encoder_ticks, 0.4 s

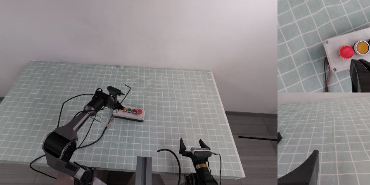R joints 3 -2 1 11 21 -2, 175 -270 135, 95 9 -31, 6 -99 -10, 100. L joints -23 92 -72 4 51 0, 364 158 145, 37 -14 -92, -39 -92 -1, 0. Camera -84 8 935, 57 2 -82, 6 -100 2
2087,2029,2061,2169,2283,2029,100,1785,3090,1224,2091,2626,2050,0

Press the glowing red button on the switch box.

2087,2029,2062,2169,2283,2029,100,1789,3078,1230,2081,2619,2055,0
